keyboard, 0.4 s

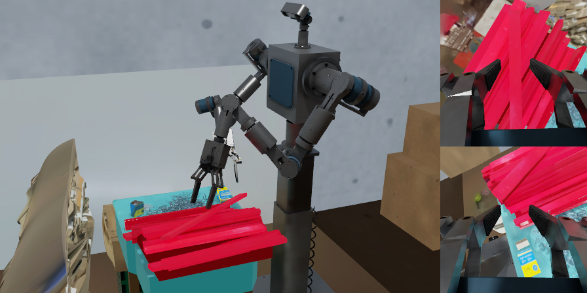R 33 768 1713, 12 71 -69, -98 18 2, 56. L -65 739 1461, -28 90 -34, -77 0 63, 58. Camera 908, 0 34 94, 100 0 0

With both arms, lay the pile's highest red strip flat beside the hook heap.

R> d1 r3 s2 L> z2
